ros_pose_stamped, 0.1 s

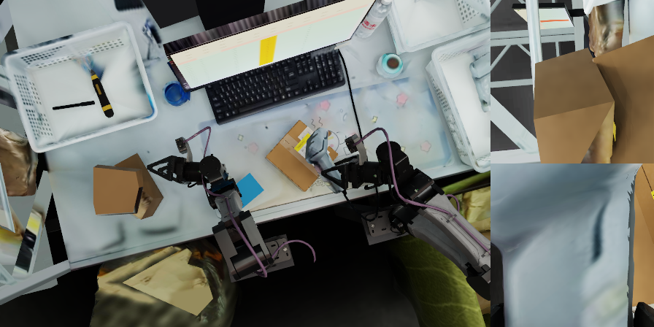R 204 -31 193, 30 79 -54, 15 -60 -79, 66. L 333 440 172, 33 94 -8, -8 -6 -100, 89. Camera 216 207 1247, 6 -1 -100, -26 -97 0
right_pose: {position: {x: 0.2038, y: -0.0308, z: 0.1933}, orientation: {x: -0.878, y: -0.001, z: -0.169, w: 0.449}}
right_gripper: {position: 0.0660}
left_pose: {position: {x: 0.3329, y: 0.4396, z: 0.1724}, orientation: {x: -0.721, y: 0.142, z: -0.094, w: 0.671}}
left_gripper: {position: 0.0887}

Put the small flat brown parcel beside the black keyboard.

right_pose: {position: {x: 0.2038, y: -0.0308, z: 0.1934}, orientation: {x: -0.877, y: -0.001, z: -0.169, w: 0.449}}
right_gripper: {position: 0.0252}
left_pose: {position: {x: 0.3241, y: 0.4512, z: 0.1690}, orientation: {x: -0.717, y: 0.102, z: -0.084, w: 0.685}}
left_gripper: {position: 0.0896}
